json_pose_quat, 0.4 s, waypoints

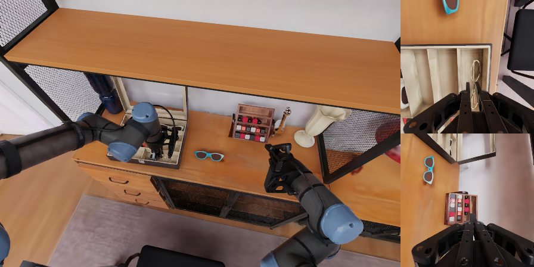R 574 -246 265, 81 39 -44, 47 3 88, 0. L 565 179 62, 0 0 -100, -100 -5 0, 13. Camera 217 -73 855, 52 10 -85, 19 -98 0
{"right": {"position": [0.574, -0.246, 0.265], "rotation": [0.242, 0.515, 0.675, 0.470], "gripper": 0.000}, "left": {"position": [0.565, 0.179, 0.062], "rotation": [0.001, -0.725, 0.688, -0.001], "gripper": 0.013}}

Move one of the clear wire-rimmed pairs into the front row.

{"right": {"rotation": [0.241, 0.515, 0.674, 0.471]}, "left": {"position": [0.565, 0.179, 0.054], "rotation": [0.001, -0.725, 0.688, 0.000], "gripper": 0.000}}
